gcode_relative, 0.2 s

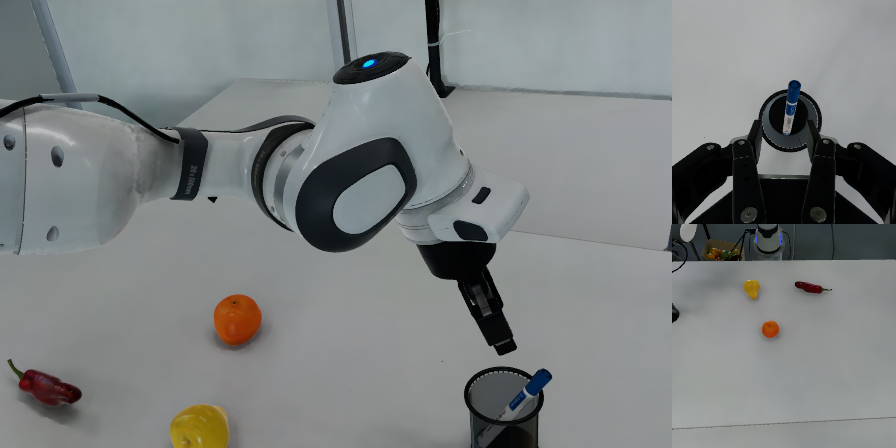R 630 -368 192, 19 -24 -95, -80 -60 0, 44. Camera 48 -620 757, 66 52 -54, 54 -83 -14

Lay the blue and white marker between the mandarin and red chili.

G91 G1 X1.0 Y-3.3 Z-5.6 A-0.1 B-0.1 C-1.1 S44.4
